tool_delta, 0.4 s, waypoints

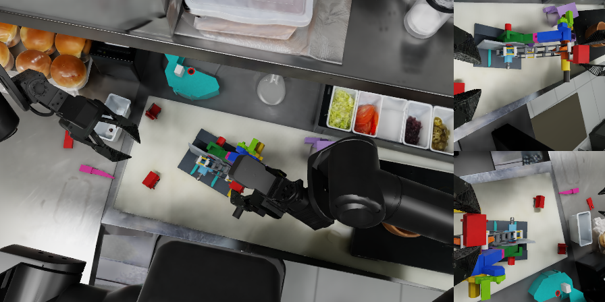R 30 833 131, -42 86 30, 50 -5 86, 44. L -219 829 211, 57 77 -29, -49 5 -87, 36. Camera 1110, 0 97 24, 100 0 0

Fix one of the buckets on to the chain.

R501504500500500500486 L500500500500500500501
